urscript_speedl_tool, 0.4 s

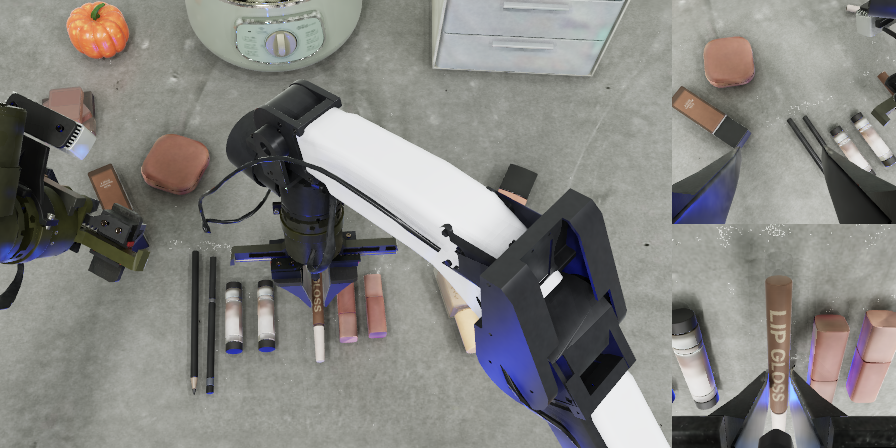R -22 667 271, 2 96 -27, 100 0 6, 12. L -206 524 291, 26 83 49, 88 1 -47, 50. Camera 703, 0 88 48, 100 0 0

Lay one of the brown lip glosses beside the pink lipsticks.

speedl(in_tool([0.006, 0.000, 0.027, 0.00, 0.00, 0.00]), a=5) # right
rq_move(255) # right
speedl(in_tool([0.000, 0.000, 0.000, 0.00, 0.00, 0.00]), a=5) # left
rq_move(108) # left
